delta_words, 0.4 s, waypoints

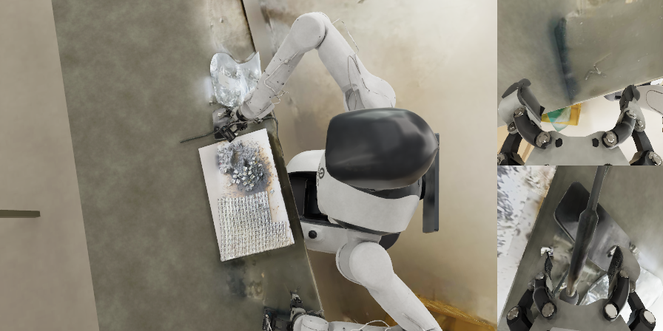R -97 1331 407, -52 85 -8, -66 -34 67, 91. L 144 1250 -344, -17 98 3, 16 0 99, 120. Camera 1356, -1 99 16, 100 1 0

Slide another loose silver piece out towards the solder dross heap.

R right 28 down 2 away 12 tipaway 0 open 1 L right 0
